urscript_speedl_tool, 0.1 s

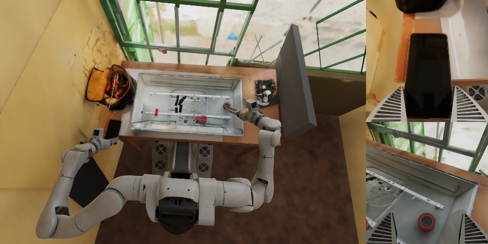R 336 1078 493, -32 65 69, 91 -1 42, 115. L -480 1217 306, 5 89 46, 99 0 -11, 86. Camera 1236, 0 95 33, 100 0 0

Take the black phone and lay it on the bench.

speedl(in_tool([0.035, -0.120, 0.014, 0.26, -0.12, -0.30]), a=5) # right
rq_move(8) # right
speedl(in_tool([0.053, -0.021, -0.106, 0.04, 0.00, 0.01]), a=5) # left
rq_move(88) # left
